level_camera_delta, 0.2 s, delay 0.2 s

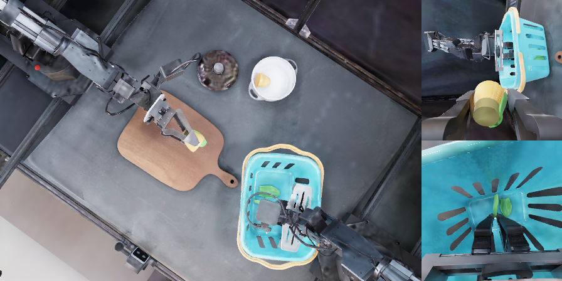R 162 862 -102, -35 93 12, 26 -2 96, 3. L -39 692 57, 81 18 -56, -17 98 7, 40. Camera 912, 0 100 8, 100 0 0

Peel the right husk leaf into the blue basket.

R503505496499500499497 L500500500500500500490
